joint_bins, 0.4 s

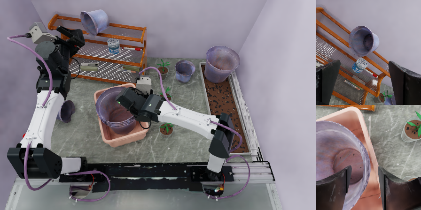R joints 65 102 94 -46 43 52, 271 49 210, 80 10 -60, 2 -99 -13, 49. L joints 0 75 75 5 -8 -35, 442 308 424, 99 13 9, 5 -80 60, 88. Camera -179 -3 950, 51 -4 -86, -1 -100 4

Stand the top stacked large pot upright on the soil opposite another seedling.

128 128 129 128 128 128 145 128 128 128 128 128 128 255
